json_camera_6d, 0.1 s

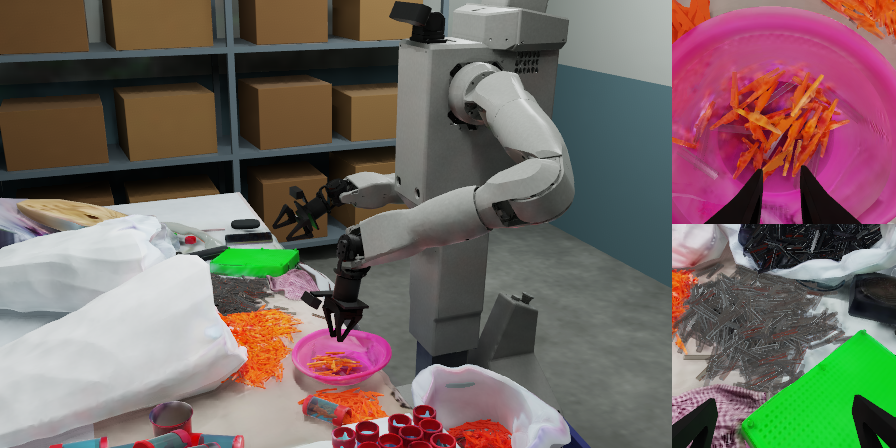R -156 22 2122, -78 56 -26, -53 -39 75, 82. L 4 254 1647, -19 96 22, -52 -28 80, 24. Camera 897, 0 -94 -34
{"right": {"position": [-0.156, 0.022, 2.122], "rotation": [-0.319, -0.730, -0.604, -0.532, -0.390, 0.752], "gripper": 0.082}, "left": {"position": [0.004, 0.254, 1.647], "rotation": [-0.833, -0.037, -0.553, -0.522, -0.283, 0.805], "gripper": 0.024}}

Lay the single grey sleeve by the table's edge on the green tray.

{"right": {"position": [-0.146, 0.032, 2.096], "rotation": [-0.248, -0.639, -0.728, -0.687, -0.414, 0.597], "gripper": 0.074}, "left": {"position": [0.009, 0.237, 1.647], "rotation": [-0.838, -0.026, -0.544, -0.515, -0.290, 0.807], "gripper": 0.024}}
